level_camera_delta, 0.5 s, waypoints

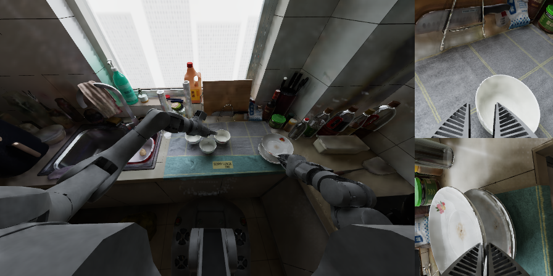R 400 569 340, 7 67 74, -8 74 -67, 6. L 43 576 530, 57 69 44, 77 -25 -59, 31. Base. Head 0 50. Camera 650, 0 76 64, 100 0 0

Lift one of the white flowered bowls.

R500508501500500500494 L512520513500499500501 B500500500
